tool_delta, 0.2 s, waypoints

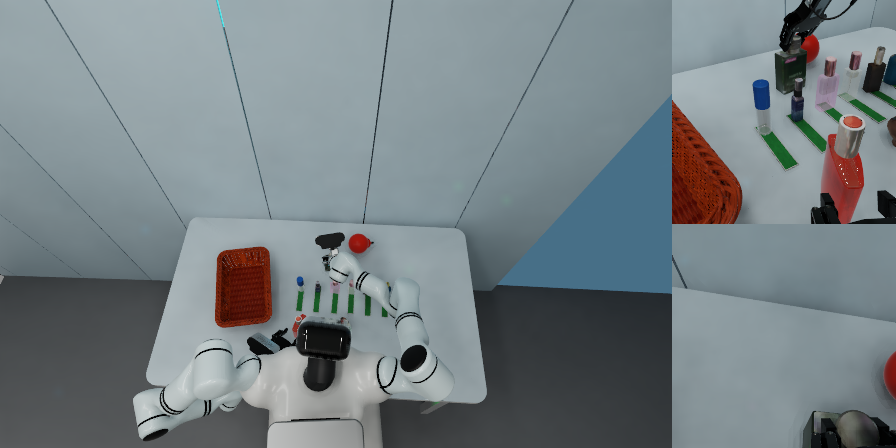R 0 1360 684, -9 83 55, 99 0 17, 33. L -146 1387 388, 42 60 68, 85 0 -52, 45. Camera 1470, 1 85 52, 100 -1 0

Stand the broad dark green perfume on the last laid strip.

R502501500500500500467 L500500500500500500501
